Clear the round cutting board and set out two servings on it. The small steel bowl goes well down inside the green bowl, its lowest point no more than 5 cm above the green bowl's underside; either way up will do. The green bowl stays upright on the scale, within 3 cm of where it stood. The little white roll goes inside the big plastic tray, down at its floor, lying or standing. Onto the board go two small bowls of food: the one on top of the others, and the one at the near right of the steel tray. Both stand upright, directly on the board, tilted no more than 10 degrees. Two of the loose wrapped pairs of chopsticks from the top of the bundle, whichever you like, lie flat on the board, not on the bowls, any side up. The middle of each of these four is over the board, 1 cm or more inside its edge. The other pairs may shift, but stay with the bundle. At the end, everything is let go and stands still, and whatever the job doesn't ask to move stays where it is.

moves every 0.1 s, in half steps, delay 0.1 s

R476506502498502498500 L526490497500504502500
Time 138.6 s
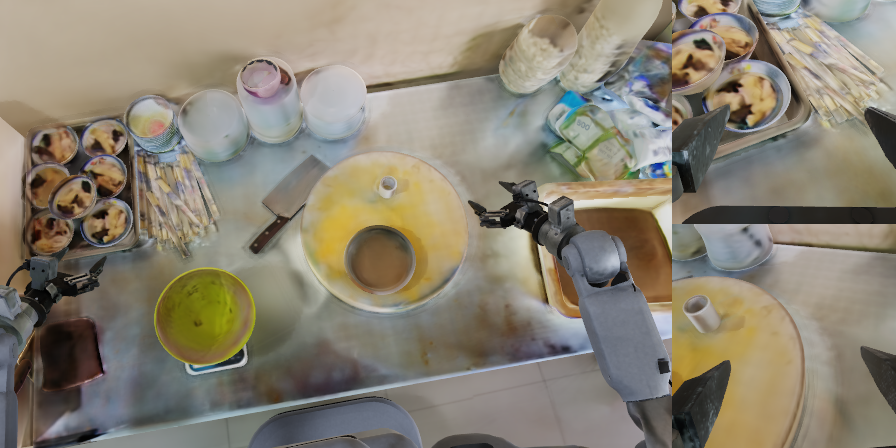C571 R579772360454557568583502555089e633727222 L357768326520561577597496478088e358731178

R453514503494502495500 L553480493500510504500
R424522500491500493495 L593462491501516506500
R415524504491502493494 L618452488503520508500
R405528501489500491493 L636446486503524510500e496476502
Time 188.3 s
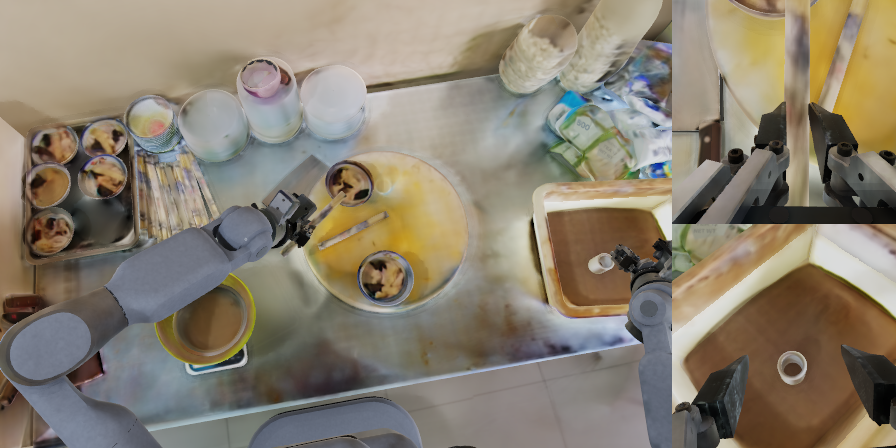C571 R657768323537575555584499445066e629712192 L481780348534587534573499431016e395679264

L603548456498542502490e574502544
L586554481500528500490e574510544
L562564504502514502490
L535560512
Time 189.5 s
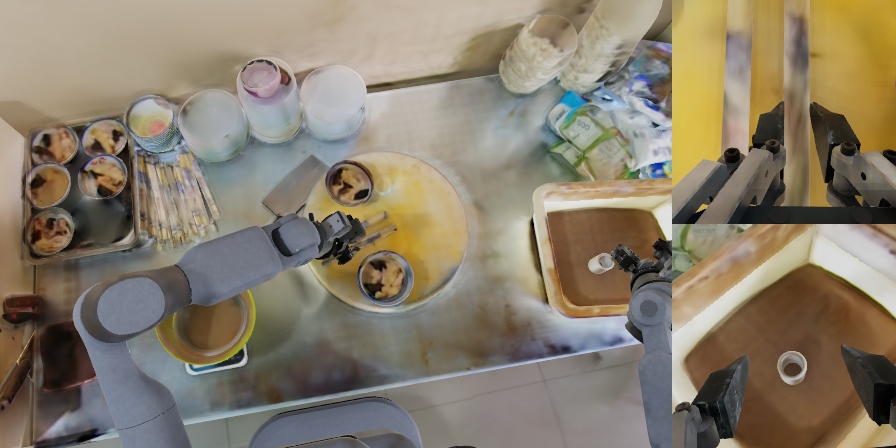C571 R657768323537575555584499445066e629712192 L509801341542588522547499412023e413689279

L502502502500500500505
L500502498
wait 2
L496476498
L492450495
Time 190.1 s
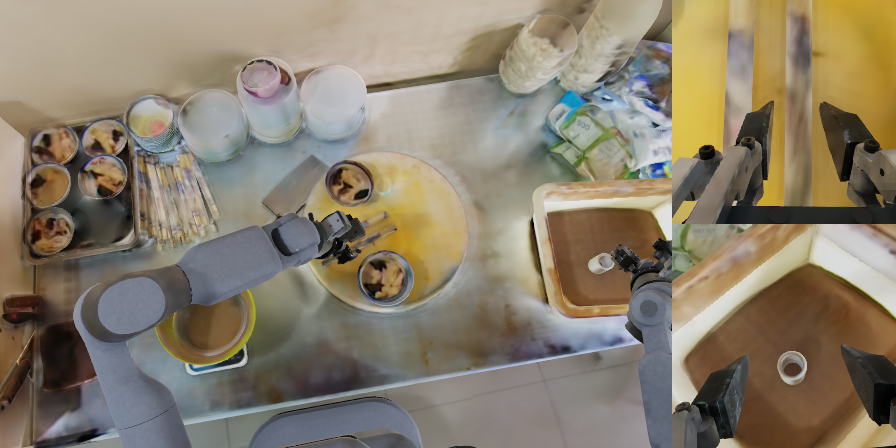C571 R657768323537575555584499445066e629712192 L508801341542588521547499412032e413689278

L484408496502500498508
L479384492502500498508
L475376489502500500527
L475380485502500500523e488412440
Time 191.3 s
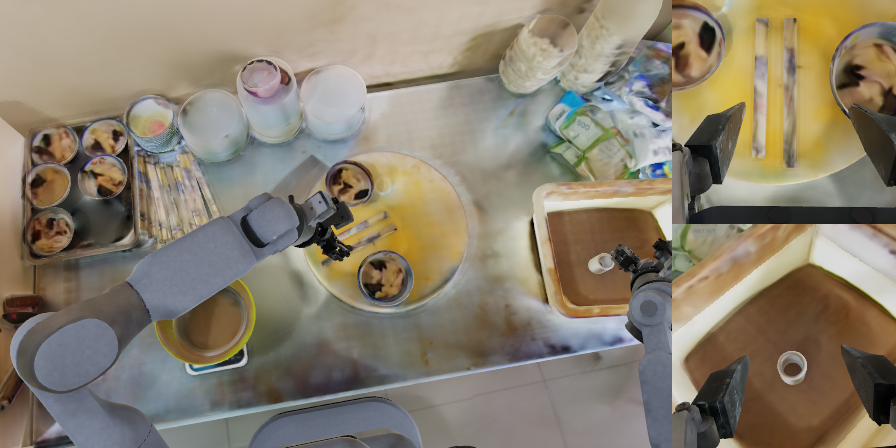C571 R657768323537575555584499445066e629712192 L501766338542588521547499412070e408666263

hold
hold
hold
hold
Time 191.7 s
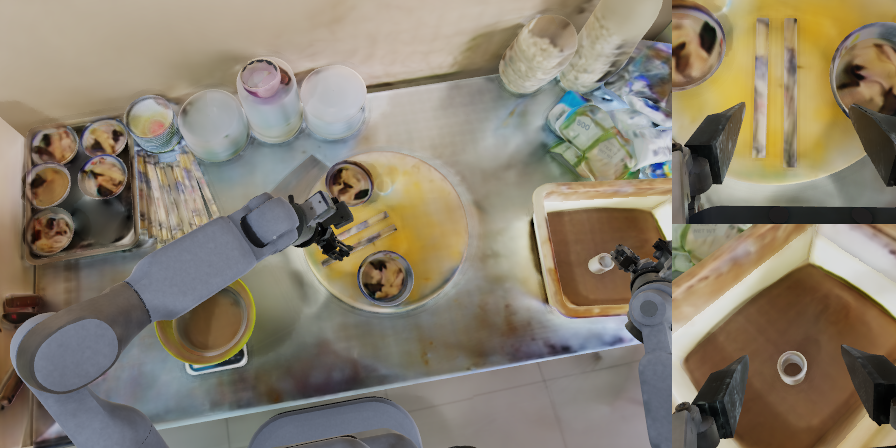C571 R657768323537575555584499445066e629712192 L501766338542588521547499412070e408665263

hold
hold
hold
hold
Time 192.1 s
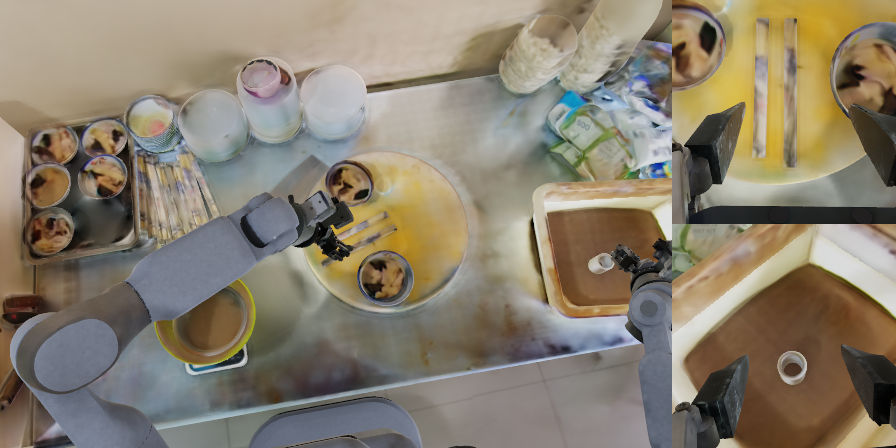C571 R657768323537575555584499445066e629712192 L501766338542588521547499412070e408665263

hold
hold
hold
hold
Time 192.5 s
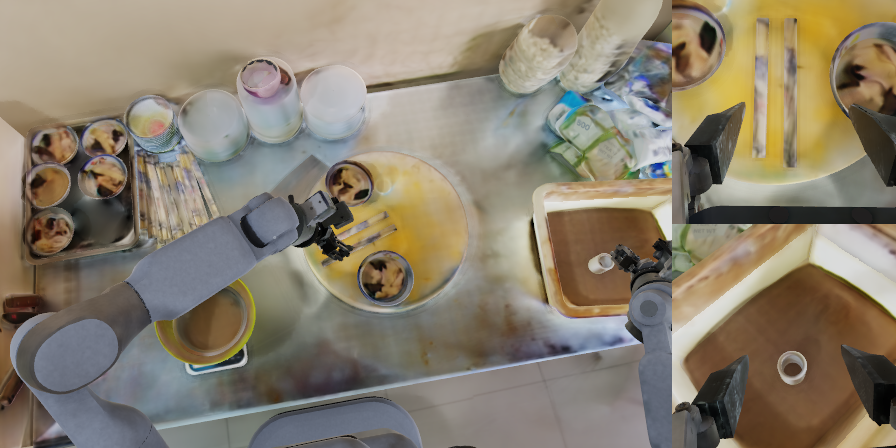C571 R657768323537575555584499445066e629712192 L501766338542588521547499412070e408665263

done
